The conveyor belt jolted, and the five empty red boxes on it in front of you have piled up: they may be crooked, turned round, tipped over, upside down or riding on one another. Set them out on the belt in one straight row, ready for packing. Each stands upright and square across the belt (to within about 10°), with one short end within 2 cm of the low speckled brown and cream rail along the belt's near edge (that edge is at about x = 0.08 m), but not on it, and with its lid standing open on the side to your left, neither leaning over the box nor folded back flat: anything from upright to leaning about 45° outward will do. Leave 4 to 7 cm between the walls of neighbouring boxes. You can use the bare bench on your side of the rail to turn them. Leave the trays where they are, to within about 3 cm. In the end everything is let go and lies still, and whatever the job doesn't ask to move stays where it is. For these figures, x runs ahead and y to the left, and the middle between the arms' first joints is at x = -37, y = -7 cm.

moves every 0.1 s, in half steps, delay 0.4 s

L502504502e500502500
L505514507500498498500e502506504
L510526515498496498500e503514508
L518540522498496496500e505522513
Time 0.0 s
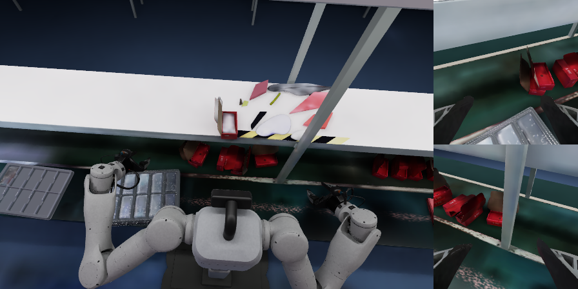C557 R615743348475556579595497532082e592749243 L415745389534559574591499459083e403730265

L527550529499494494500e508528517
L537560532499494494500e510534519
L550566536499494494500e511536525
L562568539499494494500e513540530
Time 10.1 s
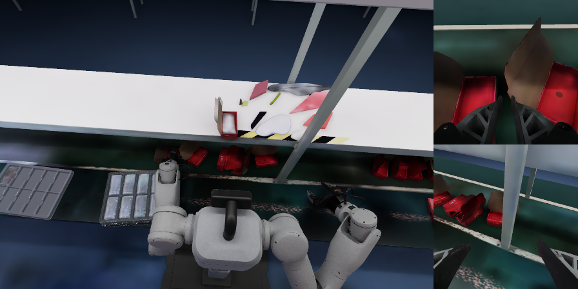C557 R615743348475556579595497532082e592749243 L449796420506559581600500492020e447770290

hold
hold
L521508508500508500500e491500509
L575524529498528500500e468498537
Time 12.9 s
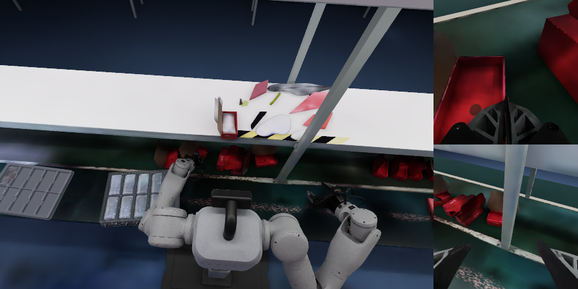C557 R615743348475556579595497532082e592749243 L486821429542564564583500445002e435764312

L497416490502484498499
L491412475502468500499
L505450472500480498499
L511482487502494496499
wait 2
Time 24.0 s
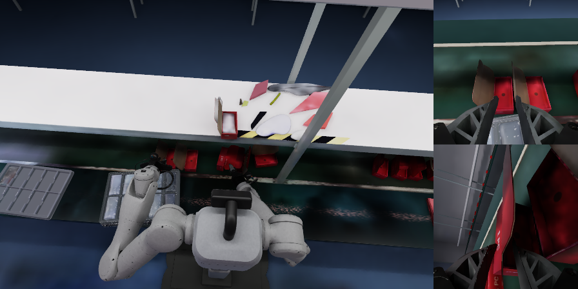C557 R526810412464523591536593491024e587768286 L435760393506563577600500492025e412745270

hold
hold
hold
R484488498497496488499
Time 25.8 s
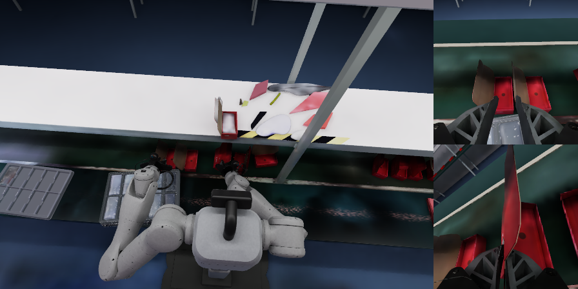C557 R512796410476553581584553491002e586766302 L435760393506563577600500492025e412745270

R498496502
R500496502
hold
hold
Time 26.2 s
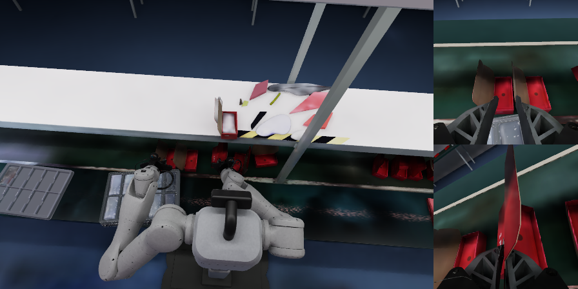C557 R510793410478555580588547492002e584766306 L435760393506563577600500492025e412745270

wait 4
R494510501500500496499
R490522503501500492499
R486530500499500492499
R488530501499500492499
R488528501499500490499
R488528501499500490499
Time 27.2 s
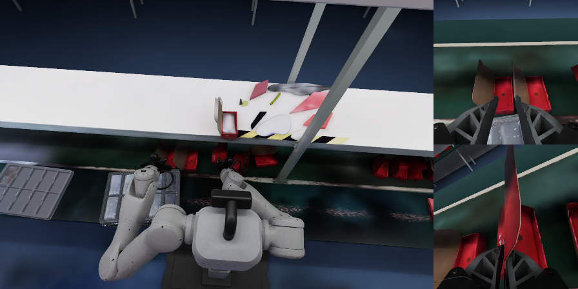C557 R508794411479555581589544494002e583766307 L435760393506563577600500492025e412745270

R488524501501500492499
R482518500500500486499
R476514501496500479499
R468508502497500475499
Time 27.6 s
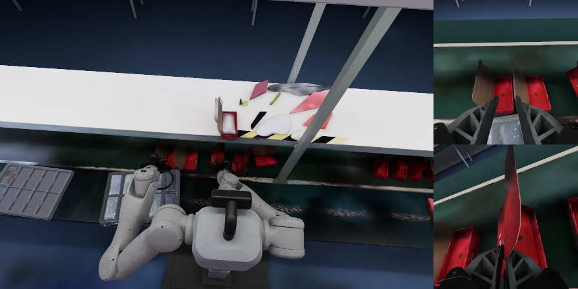C557 R506799411482556581592538494002e579766309 L435760393506563577600500492025e412745270

R480506502500500484499
R478508500499500488499
R480512502498500484499
R476516501498500480499
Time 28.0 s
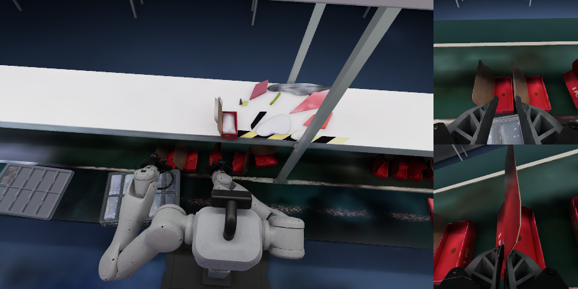C557 R502802412491559580597525493002e573766312 L435760393506563577600500492025e412745270

R478516502498502480499
R478518500496502477499
R480518500496500479499
R480522500498500480499
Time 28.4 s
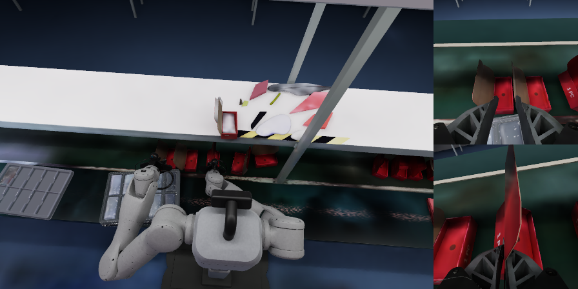C557 R497803412496560580599515493002e565766316 L435760393506563577600500492025e412745270

R480522500498500480499
R484522500496500479499
R484522500497502475499
R484522500497502473499
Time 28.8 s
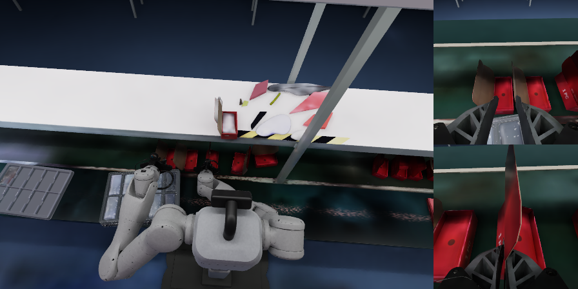C557 R492805412505560580600502493002e556764319 L435760393506563577600500492025e412745270

R492516499498500482499
R498512500499500492499e479498492
R498510500e483502490
R496510496498502500522
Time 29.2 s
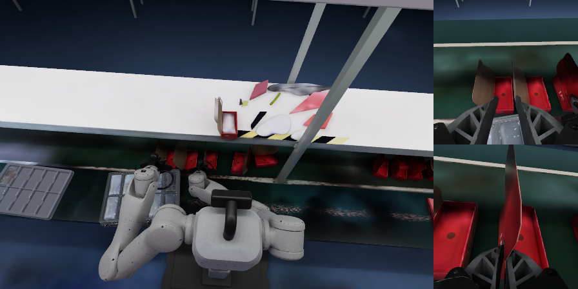C557 R487809413514560579599486493002e548762321 L435760393506563577600500492025e412745270

R500506496498502500522
R500504496498502500516
R502504496
R502504498
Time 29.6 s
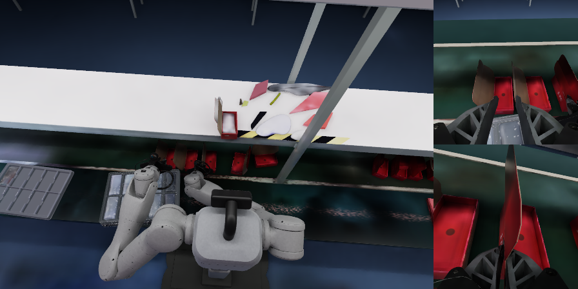C557 R486810413516559579598482493007e543761321 L435760393506563577600500492025e412745270

R502506498
R502504498
R494488477500484500500
R489472458500468502500
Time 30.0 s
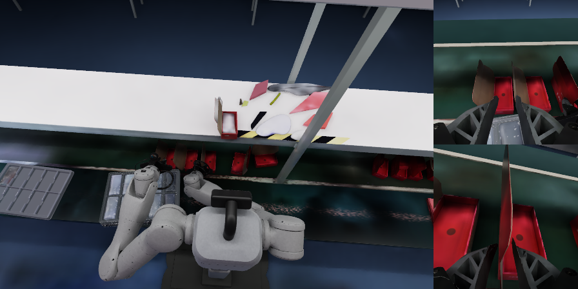C557 R486810413517560579598482493023e543761321 L435760393506563577600500492025e412745270

R488468448500460502500
R484462448502460502500
R514442447496474516500
R542424448491486529500
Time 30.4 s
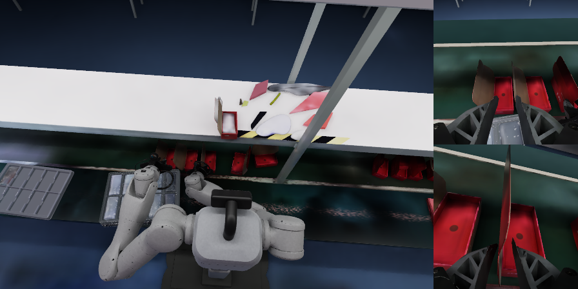C557 R486808409509560579598482503023e549763320 L435760393506563577600500492025e412745270

R535444476496496522500
R511480493501500508500e514506481
Re497504490
hold
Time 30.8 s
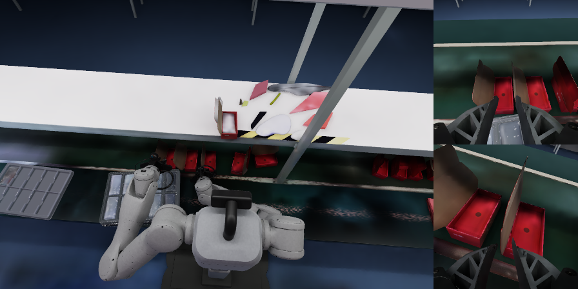C557 R488797398487562577597492523023e565766316 L435760393506563577600500492025e412745270

hold
hold
Re500502496
R504500498497502506500e500506486
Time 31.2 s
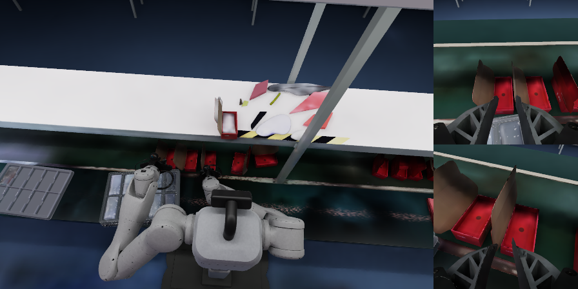C557 R490795397484561577597496523023e571767312 L435760393506563577600500492025e412745270

R512502497494506513500e502512468
R525502497494510519500e504516450
R541506496493514523500e505518434
R559510498493518525500e507518418
R581516497493522525500e506514406
R603520493495524524500e510510396
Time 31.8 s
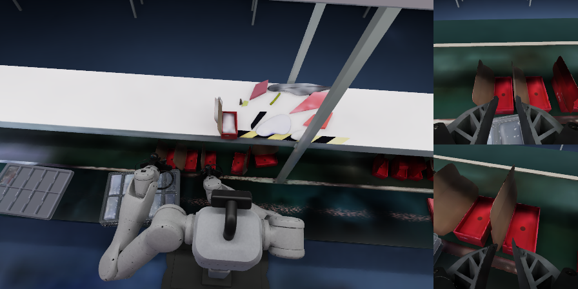C557 R492795397481562576598505520023e571769306 L435760393506563577600500492025e412745270

R626526486496526520500e510502388
R647530478496528514500e509492384
R665530466499530506500e509482380
R677530451500528498500e511470381
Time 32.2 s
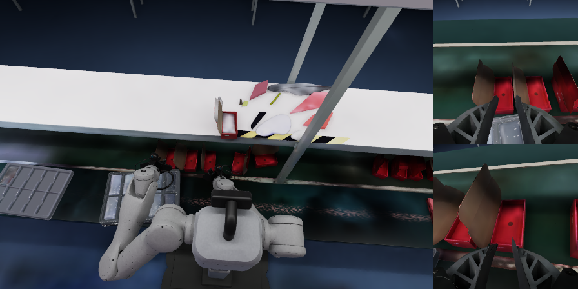C557 R506797397480561577597523507023e572771289 L435760393506563577600500492025e412745270

R680526438499524490500e511460383
R679518427498520484500e510452390
R668508420498514480500e511444399
R654498417497510475500e512438407
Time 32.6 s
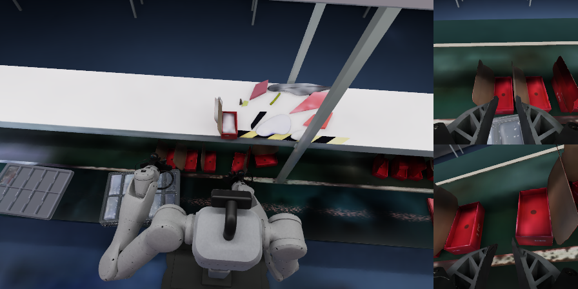C557 R537802391491560579595529489023e574768266 L435760393506563577600500492025e412745270

R636490419495506473500e511438419
R613484426495500475500e510440431
R594480434494498477500e510442443
R572480446496498479500e509452455
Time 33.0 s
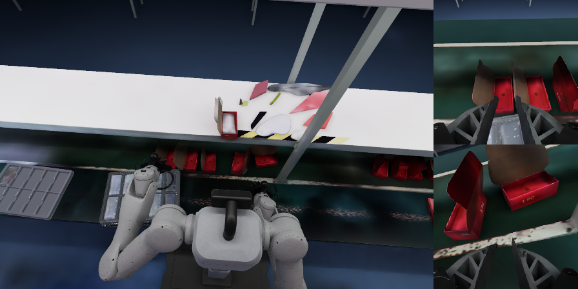C557 R571803376508561579596516478023e576758246 L435760393506563577600500492025e412745270

R549484461496498483500e506464468
R527492477497498492500e504478484
R511494491e503490494
R504498498
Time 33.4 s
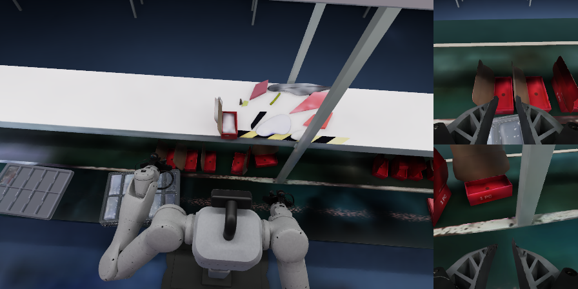C557 R590800363517561577598500479023e577748235 L435760393506563577600500492025e412745270

hold
hold
hold
L502504500e504504500
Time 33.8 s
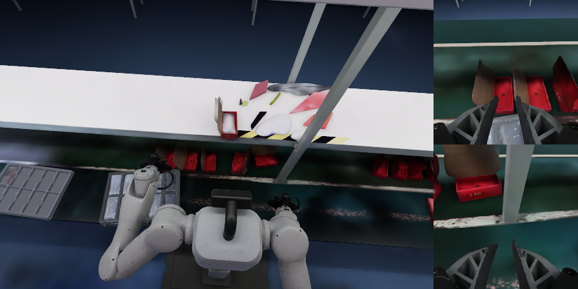C557 R593799360518562577598496479023e578744232 L435760393506563577600500492025e412746270

L508520503498498498500e508510503
L517542506496496496500e515520506
L527562509494496495500e521528510
L543576511492498495500e526534515
L559584511491500495500e532538520
L578586509491502495500e536540524
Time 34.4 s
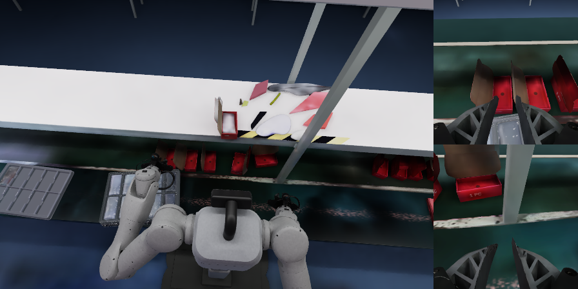C557 R593799361518562577598496480023e578744232 L436764394506564577600500493025e413748271

L594582508492504495500e540540525
L606576504494508497500e541538527
L613566501496510500500e541534527
L615554499498512500500e539532529
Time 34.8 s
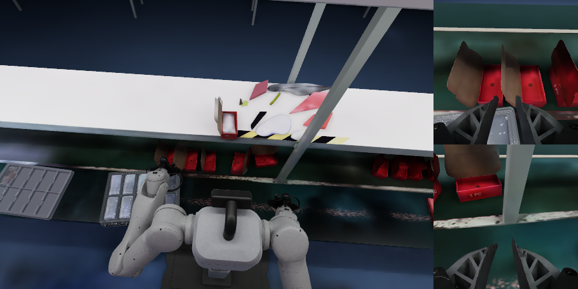C557 R593799361518562577598496480023e578744232 L447780395506568573600497494025e419754274

L611540498500512500500e535526528
L595528497500510500500e529522525
L575518496500510500500e524516519
L545508497502506500500e515510512
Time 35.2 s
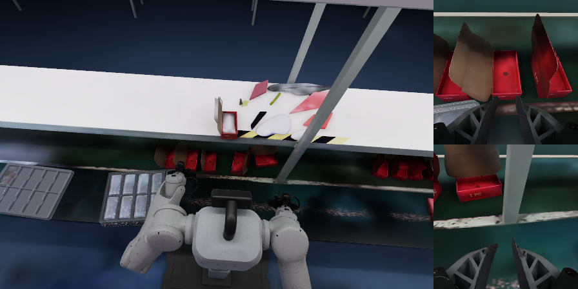C557 R593799361518562577598496480023e578744232 L468794396511570570599497487025e426760279

L518502498e508504505
L506502501
hold
hold
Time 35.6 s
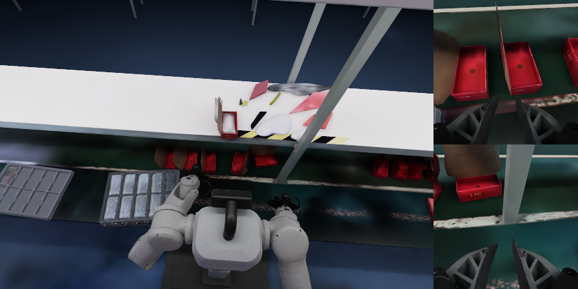C557 R593799361518562577598496480023e578744232 L483798395515570570598498481025e431764282

hold
hold
L509506505e509506509
L536522518496498496500e523514529
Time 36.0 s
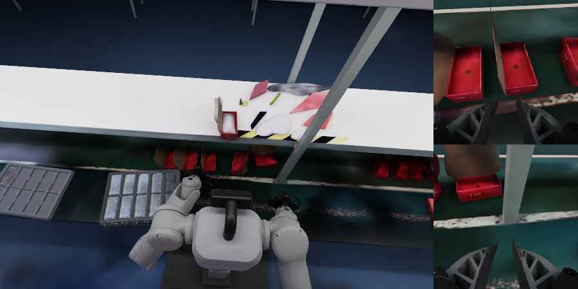C557 R593799361518562577598496480023e578744232 L484799395515570570598498481025e432765284

L574538537495498491500e544524559
L613544551495500491500e561528587
L640540558495504493500e573522607
L654526560498506500500e579512618
L647510557501508506500e580498616
L629498549505510509500e571486603
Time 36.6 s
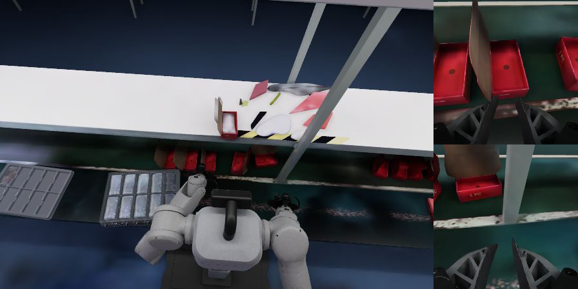C557 R593799361518562577598496480023e578744232 L496807400516572568598494483025e439767293

L596492541507508509500e555482581
L557490527505504507500e536486552
L523492513e515492524
L506498505
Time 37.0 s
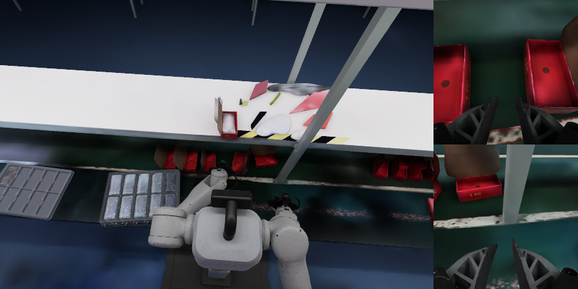C557 R593799361518562577598496480023e578744232 L524812410517573566598496479025e452769312

hold
hold
hold
hold
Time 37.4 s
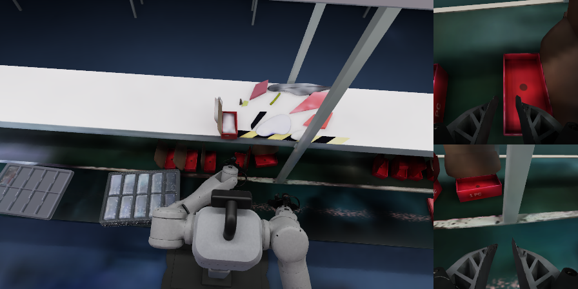C557 R593799361518562577598496480023e578744232 L531810414516572568597500477025e458767320

L502530502490500503500
L501560506477500506500
L501558510479500506500
L501528510492498503500
L502514504
L502506502500500500475
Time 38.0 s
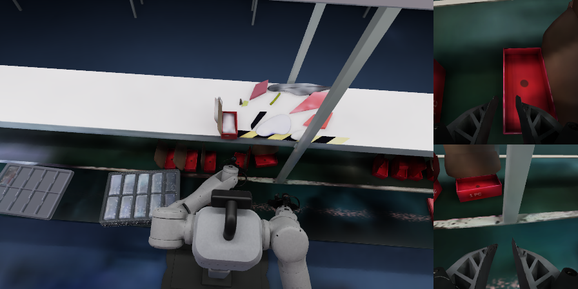C557 R593799361518562577598496480023e578744232 L531817413515577562597500477025e460766322

L500502502500500500475
L500500500500500500487
hold
hold
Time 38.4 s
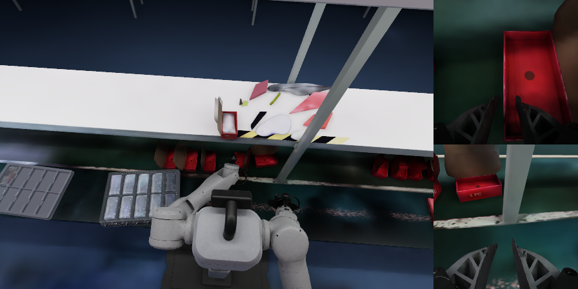C557 R593799361518562577598496480023e578744232 L531822415513580559598500478014e463765324

hold
L500470500
L500440500
L504446500503516494499e454490517
L502474498505534491499e418480527
L481490504509538495499
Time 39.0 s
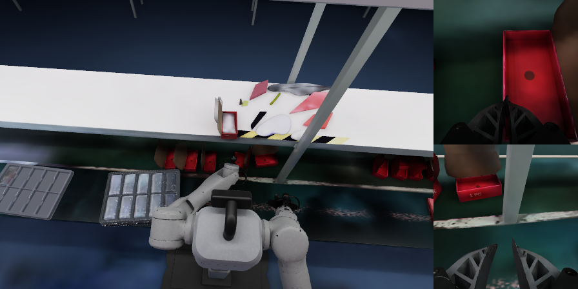C557 R593799361518562577598496480023e578744232 L531820414512580558598501478002e461765325

L477488504509536495499
L484488500507538495499
L484488502507538495499e422450535
L483486504509536495499e430446536
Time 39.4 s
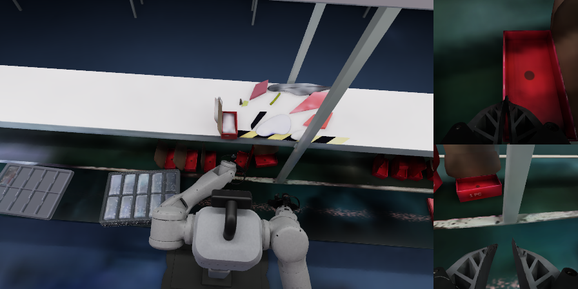C557 R593799361518562577598496480023e578744232 L532813414528578556591496460002e452762328

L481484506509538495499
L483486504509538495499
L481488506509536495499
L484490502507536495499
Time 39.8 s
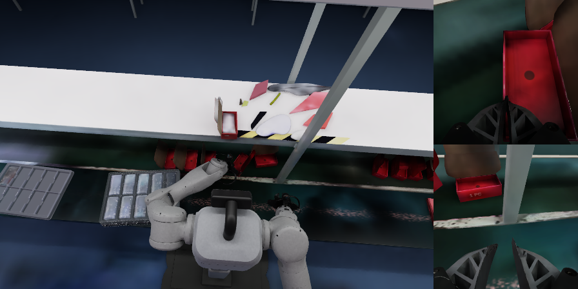C557 R593799361518562577598496480023e578744232 L532812412548574548576493436002e437754333

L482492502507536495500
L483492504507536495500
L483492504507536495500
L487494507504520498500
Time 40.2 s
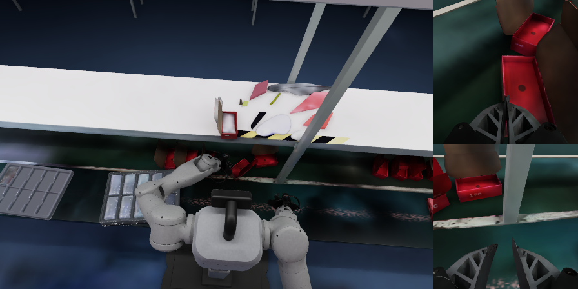C557 R593799361518562577598496480023e578744232 L531809411564568535554492416000e429746338

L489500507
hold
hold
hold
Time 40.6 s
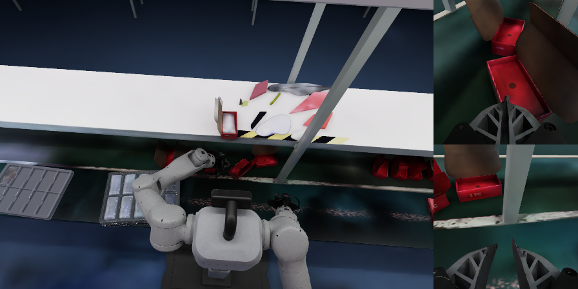C557 R593799361518562577598496480023e578744232 L529807411574564522534494406000e427741341

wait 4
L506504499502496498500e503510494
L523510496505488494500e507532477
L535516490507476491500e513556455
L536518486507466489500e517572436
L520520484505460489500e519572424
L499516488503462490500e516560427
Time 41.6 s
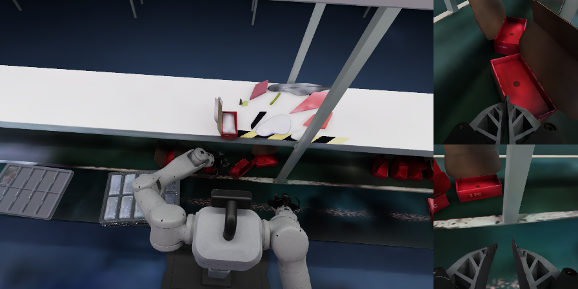C557 R593799361518562577598496480023e578744232 L529808412573563527538496407000e428743339

L493512489501474494500e510538449
L497506494498490498500e505516476
L502502496
L502498500
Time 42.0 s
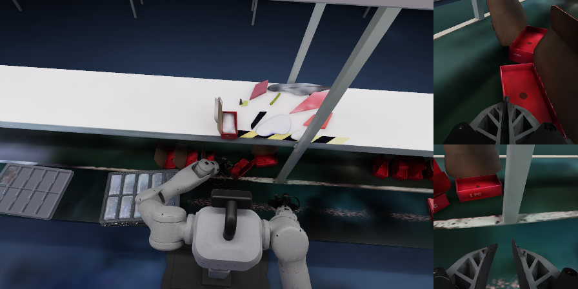C557 R593799361518562577598496480023e578744232 L532810412566556550561499420000e430754329

hold
hold
hold
hold
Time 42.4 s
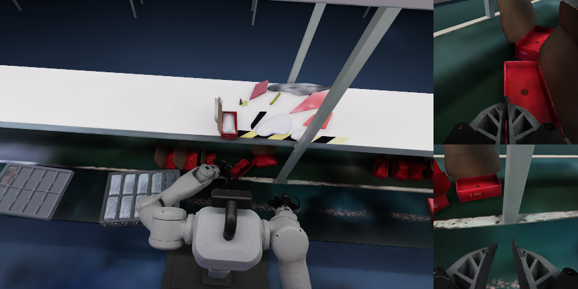C557 R593799361518562577598496480023e578744232 L531811411564556552564498423000e431757324

hold
hold
L502500500500500500526
L502500500500500500526
L500498500500500500519
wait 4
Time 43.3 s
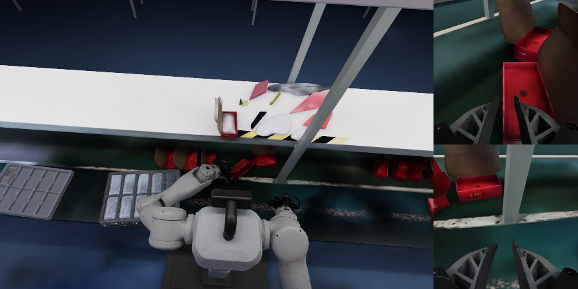C557 R593799361518562577598496480023e578744232 L532811411564556552564498423025e432757324

L504530504493500509500
L507560509486500517500
L513554510488500515500
L511528507495500508500
L508512503
L504506500500500500475
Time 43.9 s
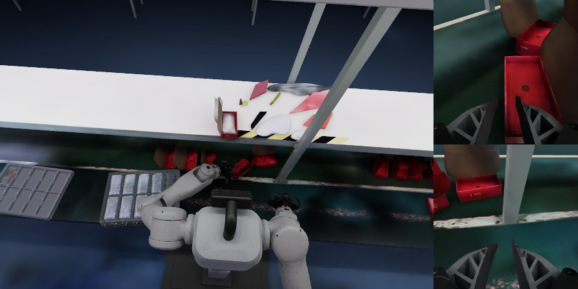C557 R593799361518562577598496480023e578744232 L532818411561563549564498424025e434758326

L504502500500500500475
L504500500500500500487
hold
hold
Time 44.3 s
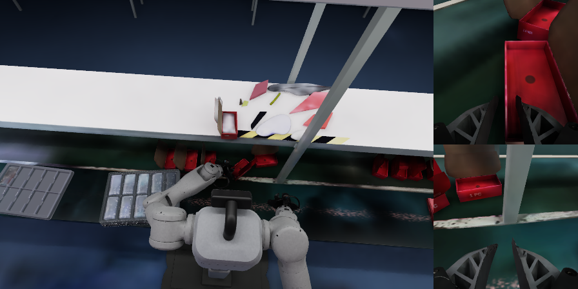C557 R593799361518562577598496480023e578744232 L533822412558566548565498424014e438758328

hold
L502470500
L502440500
L475414487502516496499
L447410472504532496499
L423414469504536500499
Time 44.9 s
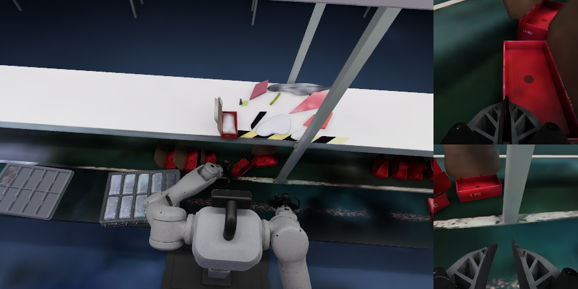C557 R593799361518562577598496480023e578744232 L533821411558567547565498424003e436757328

L425412467504536502499
L455444485504520500499
L480480502504506500499
L498498500
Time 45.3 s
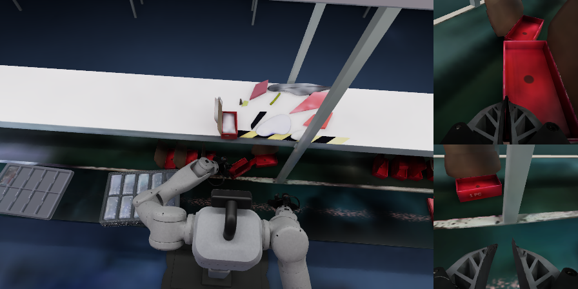C557 R593799361518562577598496480023e578744232 L526804405567565535549497413002e426750329

hold
L500496502
L500496502
hold
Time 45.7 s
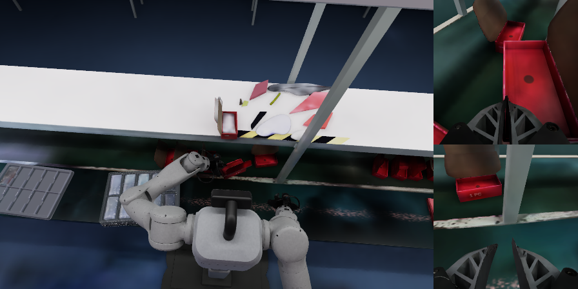C557 R593799361518562577598496480023e578744232 L521798403570565530540498409002e417743329

L507500493500506498499e500500502
L524510466502520496499e501496506
L538526432504540496499e503494512
L538542396504558496499e504492517
L522554374504568498499e506490519
L498562357502574504499e506488519
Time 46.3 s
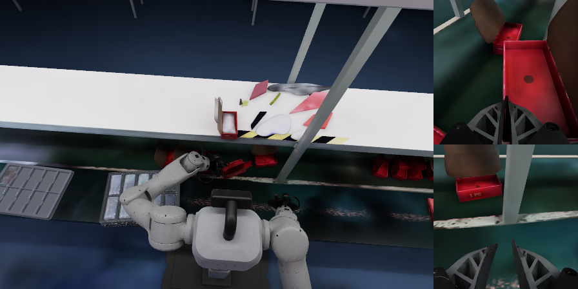C557 R593799361518562577598496480023e578744232 L523798401573563526535499406003e417743330

L471564364499570508499e506488519
L460554391499558508499e504490515
L467536434499536506499e503494510
L487514474500514504499e502498504
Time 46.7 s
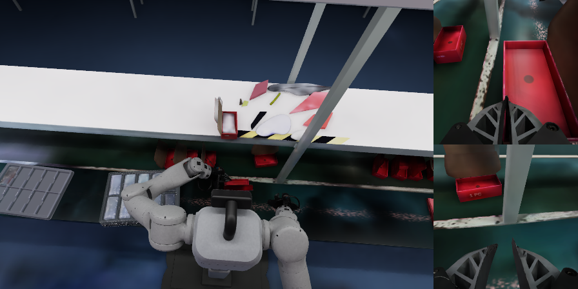C557 R593799361518562577598496480023e578744232 L527808374578562490486502401003e418741333

L498502496
hold
hold
hold
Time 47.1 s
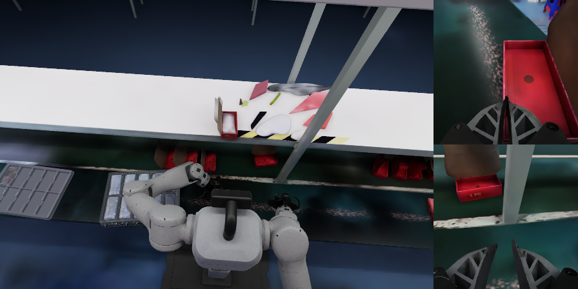C557 R593799361518562577598496480023e578744232 L521816359569565469459500409003e419740335

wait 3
L500516500
L500532502
L498530500
L500520496
L500508498500500500515
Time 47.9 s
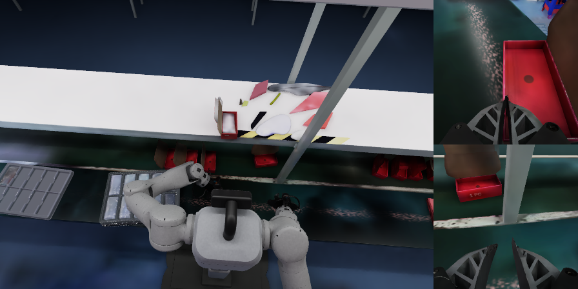C557 R593799361518562577598496480023e578744232 L521816360569565469459500409003e419740335

L500504500500500500515
L498504500500500500511
L498504498
L498504498
